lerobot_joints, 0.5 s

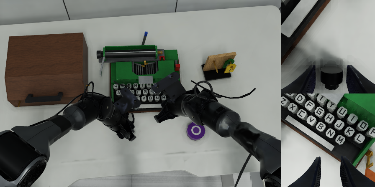R joints 33 96 -52 0 25 -2, 320 -118 97, 36 23 -90, 54 -84 0, 22. L joints -38 118 -69 -24 36 31, 279 10 21, -1 -30 -95, -79 -58 19, 37. Camera 23 -17 946, 37 -2 -93, -7 -100 0
{"right_j1.pos": 32.7, "right_j2.pos": 95.7, "right_j3.pos": -51.8, "right_j4.pos": -0.3, "right_j5.pos": 25.1, "right_j6.pos": -2.3, "right_grip.pos": 22, "left_j1.pos": -37.9, "left_j2.pos": 118.2, "left_j3.pos": -68.6, "left_j4.pos": -23.6, "left_j5.pos": 36.2, "left_j6.pos": 31.1, "left_grip.pos": 36}

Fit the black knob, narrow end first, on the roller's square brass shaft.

{"right_j1.pos": 32.7, "right_j2.pos": 95.7, "right_j3.pos": -51.8, "right_j4.pos": -0.3, "right_j5.pos": 25.1, "right_j6.pos": -2.3, "right_grip.pos": 21, "left_j1.pos": -37.9, "left_j2.pos": 118.2, "left_j3.pos": -68.6, "left_j4.pos": -23.6, "left_j5.pos": 36.2, "left_j6.pos": 31.1, "left_grip.pos": 18}
